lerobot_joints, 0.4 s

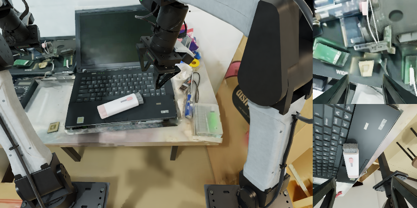R joints 32 113 105 -82 -20 93, 284 19 174, -18 28 -94, -87 -49 2, 74. L joints 25 128 111 -55 1 10, 462 445 105, 29 12 -95, 27 -96 -4, 46. Camera -85 -3 570, 57 1 -82, 2 -100 0
{"right_j1.pos": 32.4, "right_j2.pos": 113.2, "right_j3.pos": 105.0, "right_j4.pos": -82.2, "right_j5.pos": -19.6, "right_j6.pos": 93.2, "right_grip.pos": 75, "left_j1.pos": 25.2, "left_j2.pos": 127.6, "left_j3.pos": 110.9, "left_j4.pos": -55.0, "left_j5.pos": 1.1, "left_j6.pos": 9.7, "left_grip.pos": 47}

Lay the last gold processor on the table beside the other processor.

{"right_j1.pos": 32.4, "right_j2.pos": 113.2, "right_j3.pos": 105.0, "right_j4.pos": -82.2, "right_j5.pos": -19.6, "right_j6.pos": 93.2, "right_grip.pos": 75, "left_j1.pos": 25.3, "left_j2.pos": 134.3, "left_j3.pos": 113.2, "left_j4.pos": -56.2, "left_j5.pos": 1.3, "left_j6.pos": 10.3, "left_grip.pos": 48}
